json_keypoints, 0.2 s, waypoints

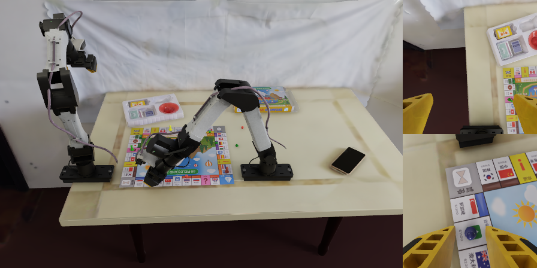R -39 108 32, 11 64 -76, 98 -18 0, 34. L 270 389 329, 48 -1 -87, -3 -100 0, 94. Camera -917 -80 923, 79 -1 -61, -1 -100 0
{"right": {"points": [-52.7, 31.6, 123.1, -65.7, 112.7, 31.5, -12.1, 103.1, 31.5]}, "left": {"points": [211.4, 390.4, 433.9, 268.0, 331.6, 329.1, 271.0, 445.6, 328.8]}}

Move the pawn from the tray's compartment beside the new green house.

{"right": {"points": [-52.5, 31.6, 123.2, -49.5, 109.8, 31.5, -28.3, 106.0, 31.5]}, "left": {"points": [211.4, 390.4, 434.0, 268.1, 331.6, 329.3, 271.1, 445.6, 329.0]}}
